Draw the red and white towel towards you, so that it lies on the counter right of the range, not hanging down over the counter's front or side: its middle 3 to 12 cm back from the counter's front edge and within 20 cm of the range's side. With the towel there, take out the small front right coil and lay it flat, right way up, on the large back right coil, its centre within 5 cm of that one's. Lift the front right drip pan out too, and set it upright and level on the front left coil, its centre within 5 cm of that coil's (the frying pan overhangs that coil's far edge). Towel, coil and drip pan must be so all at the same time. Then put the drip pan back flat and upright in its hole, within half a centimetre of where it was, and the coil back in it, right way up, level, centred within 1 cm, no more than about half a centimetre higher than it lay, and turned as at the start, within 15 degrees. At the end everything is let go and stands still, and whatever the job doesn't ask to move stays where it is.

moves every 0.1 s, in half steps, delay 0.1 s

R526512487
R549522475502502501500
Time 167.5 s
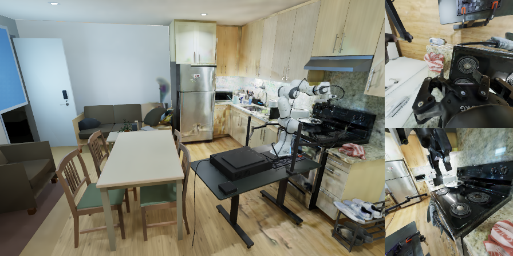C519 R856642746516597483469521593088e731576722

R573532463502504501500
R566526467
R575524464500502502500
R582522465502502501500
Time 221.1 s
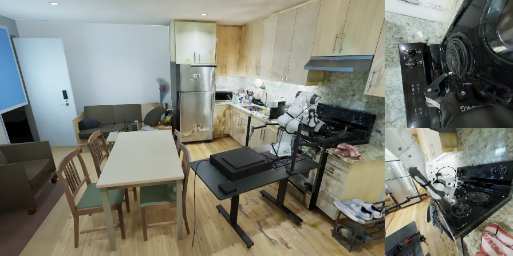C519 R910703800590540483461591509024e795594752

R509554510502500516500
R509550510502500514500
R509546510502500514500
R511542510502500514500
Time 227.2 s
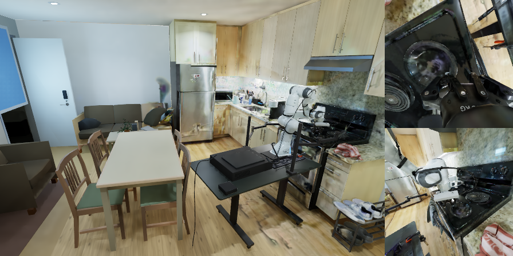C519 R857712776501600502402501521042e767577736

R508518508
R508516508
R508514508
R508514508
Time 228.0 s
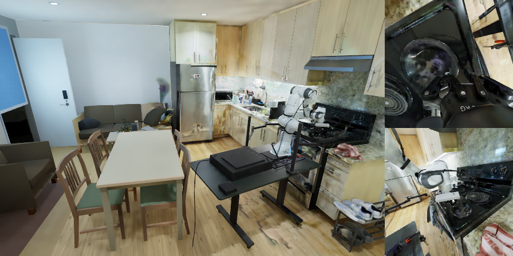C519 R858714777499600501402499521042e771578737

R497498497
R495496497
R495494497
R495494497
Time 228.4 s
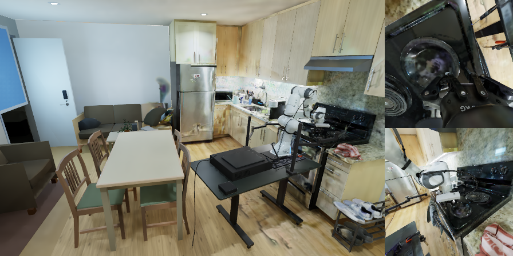C519 R858715777499600501402499520042e772579737

R495494497
R495494497
R495494497
R495494497
R497494497
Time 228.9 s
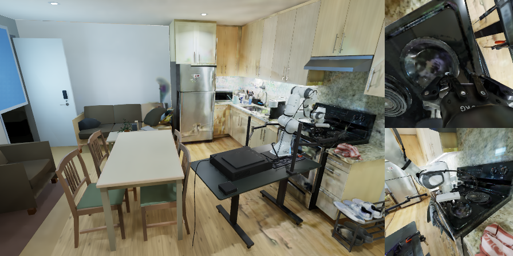C519 R858715777499600501402499520042e772579737

R497496497
R497498497
hold
hold
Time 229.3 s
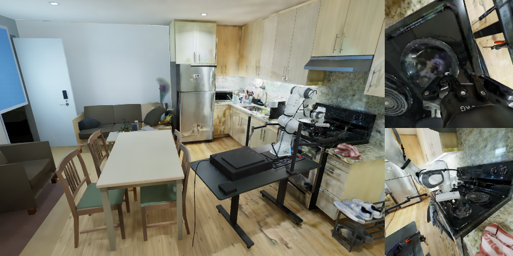C519 R858714777499600500402499521042e771578737

R498502499
R498502499
hold
R504506499
R508508500
R511510501
R511516503
R514522505
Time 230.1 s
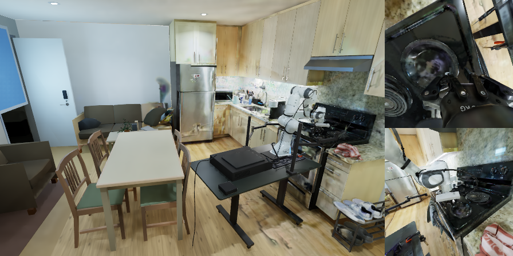C519 R858714776499600500402499521042e771578737

R514522505
R514526505
R514530507
R517528508
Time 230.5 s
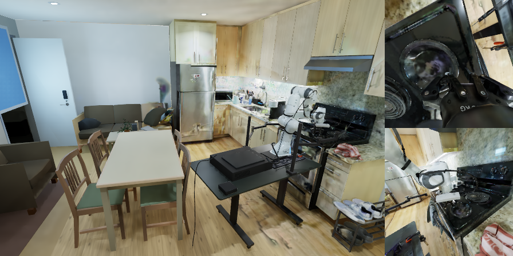C519 R857715776498600499402498521042e772579737

R517530510
R519532510
R519530510
R519532510
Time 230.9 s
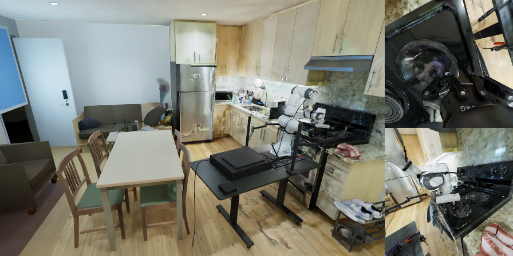C519 R857717776497600499402498521043e773579738

R519538510
R500500500500500500500
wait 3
R500500500500500500460
R500500500500500500460
R500500500500500500460
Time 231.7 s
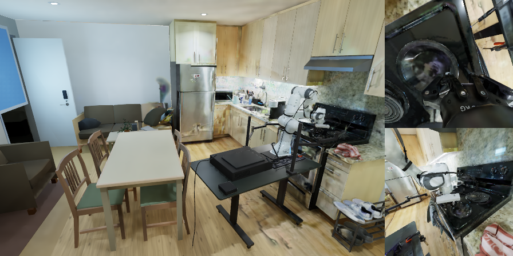C519 R857717776498600499402498521031e773579738

R500504500500500500469
R498506500500500500478
R496508499500500502482
R496506499500500502483
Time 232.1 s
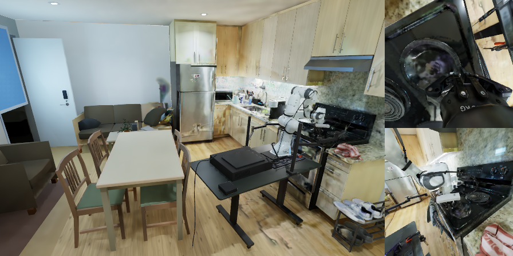C519 R858716776498600499402498520018e772579738

R496506499500500502483
R496506499
R496506499
R496506499
R496506499
R496506499
R496506499
R496506499
R496506499
R496506499
R496506499
R496506499
R496506499
R496496499
R496488499
R496470499500500500490
R496452499499500496490
R498428499498500492490
R496410499497500488490
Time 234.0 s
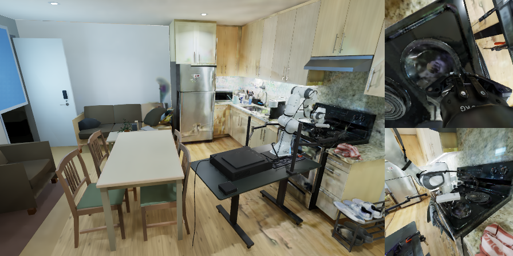C519 R858714776499600499402499520017e770578737

R487402514497500486490
R478402528497502486490
R468422554497500488488
R459444574498500492500
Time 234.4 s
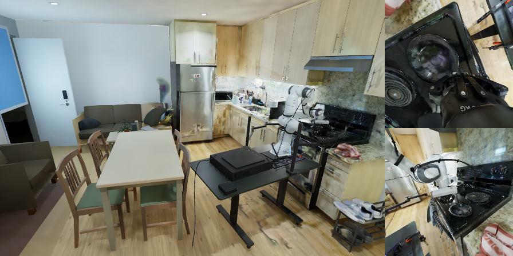C519 R856703779503600498402503521000e763576736

R456462586
R500500500500500500500
R500500500
R511500487
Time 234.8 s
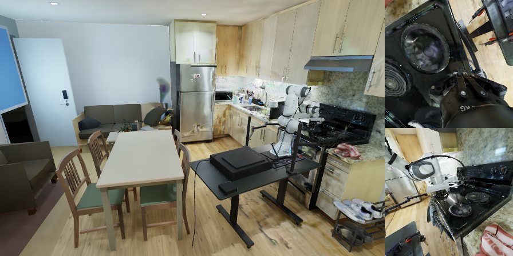C519 R850702785503600497402503522000e759576736

R511492501
R513488509
R515488509
R515488509
R531492492495496503540
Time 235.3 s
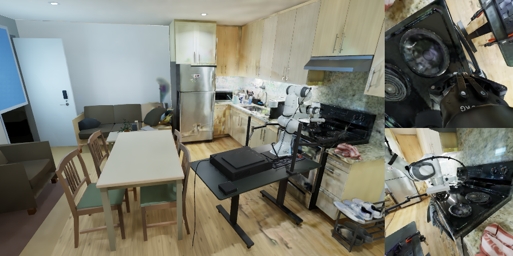C519 R850703784502600497403503522000e760576736

R544494478490494509540
R549498473487494514540
R552508470487496514531
R549514475489496513523
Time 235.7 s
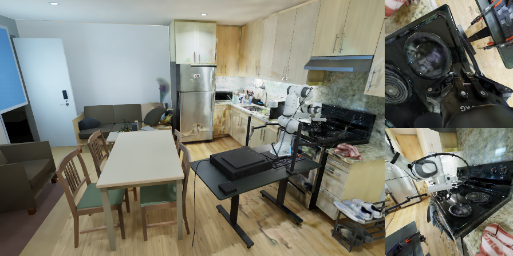C519 R853702780498600492402500521028e763576736

R544518478489496513514
R537514484490496511506
R532510490494496508500
R525510494495496505500
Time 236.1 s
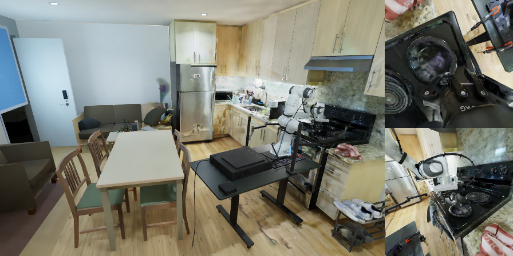C519 R857704777493599487402496521042e769578738

R519512495
R516514496
R514516497
R516512496
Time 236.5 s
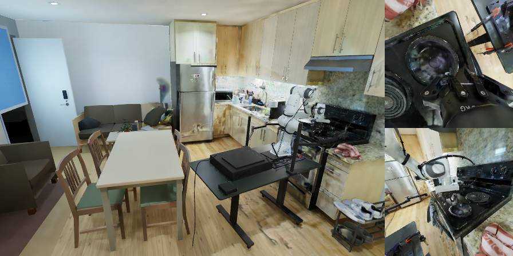C519 R857707777492599486402495520042e771579738

R516508498
R518504499
R518502499
R519500501
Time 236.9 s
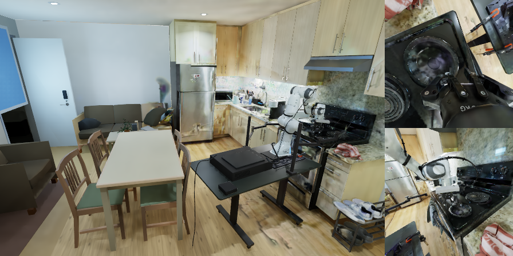C519 R857707776491599486402494520042e772579739

R516502500
R513502501
R507502502
R502502501
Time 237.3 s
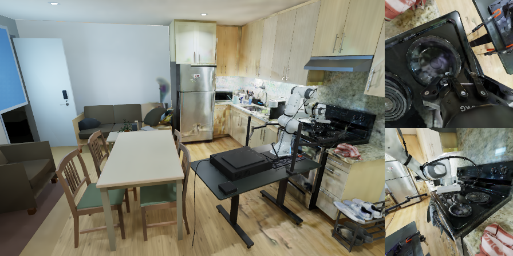C519 R859708776492599486402495519042e773579739

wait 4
R498506499
R493512498500502502500
R490520494
R490524492
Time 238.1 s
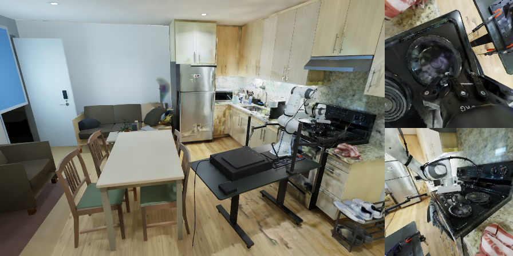C519 R859708776491599486402494519042e774579739

R490522494
R490522494502504501500
R488520495
R490520494
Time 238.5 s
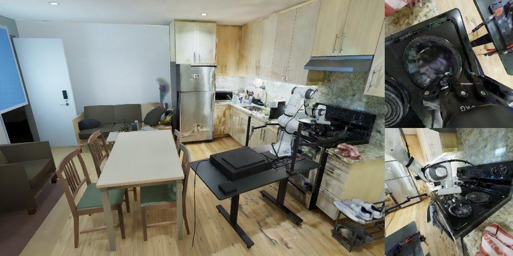C519 R858711775490598486402493520042e775580739

R491518496
R491514498
R491510498
R491506498
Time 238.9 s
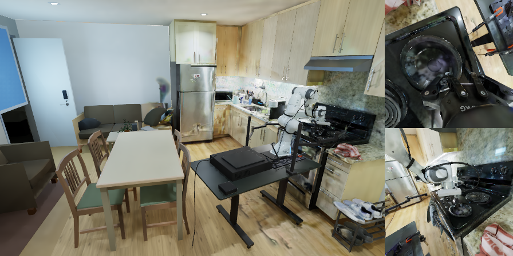C519 R858713775490598486402493520042e776580739

R493504498
R493504498
R493504498
R494502500
R494500500
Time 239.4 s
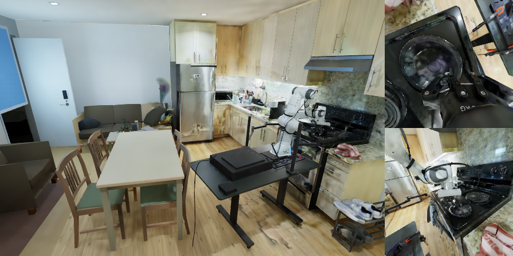C519 R858714775490599486402493520042e776580739

R494498501
R496496501
R496496501
R496496501
R496496501
R498496500
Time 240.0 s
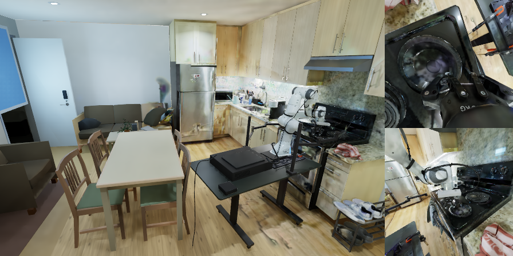C519 R857714775490599486402493520042e776580739

R498496500
hold
hold
hold
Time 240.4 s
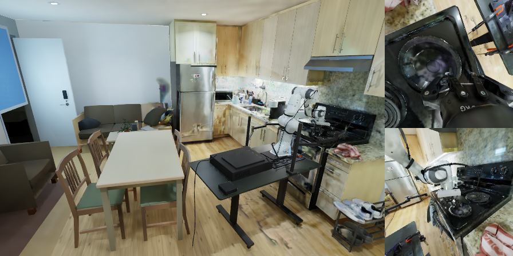C519 R857713775490599487402493521042e775580739

hold
hold
R500500502500500500460
R500500502500500500460
R500500502500500500460
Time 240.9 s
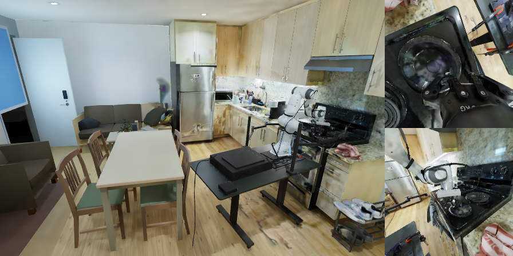C519 R857713775490599487402493521031e775580739

R500500502500500500469
R500500502500500500478
R498502500499500502482
R498502500499500502482
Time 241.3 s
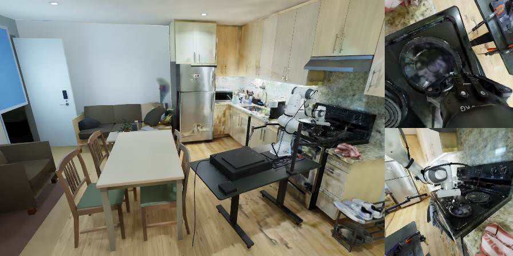C519 R857713775490599487402493521018e775580739

R498502500499500502482
hold
hold
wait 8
R500504502
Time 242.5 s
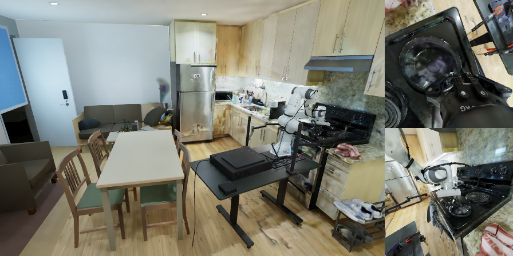C519 R857713774490599486403493521018e775580739

R500504502
R500504502
R500504502
R500504502
R500504502
R500498502
R500494502
R500488500
R500484500
R500474502504498493490
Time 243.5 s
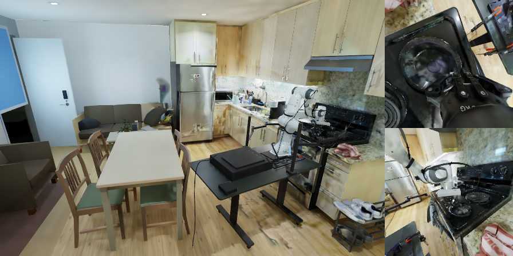C519 R857713775489598486403492521018e775580739

R503466503509498485490
R503454505515498478490
R503444505519498468490
R506436507524496463490
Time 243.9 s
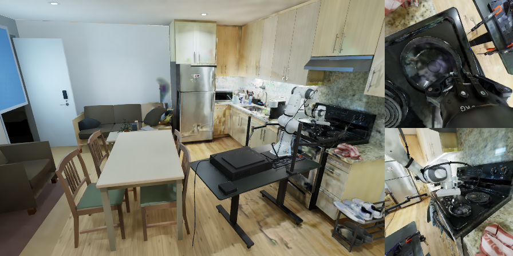C519 R857711775492599489403495522018e772579738

R505432503525496461490
R506440499520494466490
R505452495514494474490
R506462490510496481490
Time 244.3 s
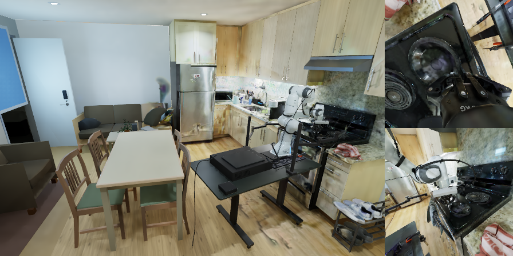C519 R857706777504600496402504522016e765577736

R506470492507496486490
R508474492507496488490
R509474494505496488490
R506476490505496488490
